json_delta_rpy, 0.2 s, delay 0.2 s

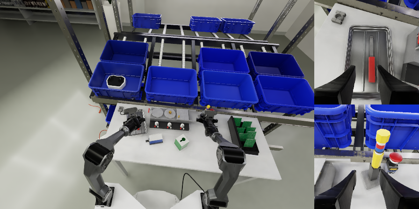R 520 -324 119, 89 -6 -46, -4 -100 6, 38. L 440 193 115, 58 17 -80, 28 -96 0, 38. Camera -57 22 953, 62 1 -79, 6 -100 3

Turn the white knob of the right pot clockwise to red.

{"right": {"position": {"x": -13.1, "y": 23.1, "z": -0.9}, "rotation": {"roll": -0.5, "pitch": 6.3, "yaw": 4.7}, "grip": 0.39}, "left": {"position": {"x": 0.4, "y": -0.1, "z": -0.3}, "grip": 0.39}}
